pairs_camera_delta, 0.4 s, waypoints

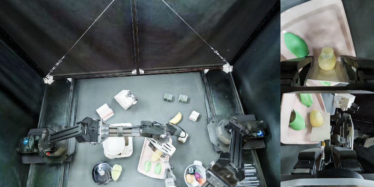R 139 357 862, -10 -78 61, -22 -58 -78, 14. L 99 318 937, 3 66 75, 77 47 -44, 52. Camera 1009, -2 -42 -91

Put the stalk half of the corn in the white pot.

R: position x=+0 y=+0 z=+0 grip=-14 | L: position x=+0 y=+0 z=-1 rotation rx=+0.0 ry=+0.3 rz=-0.1 grip=-32
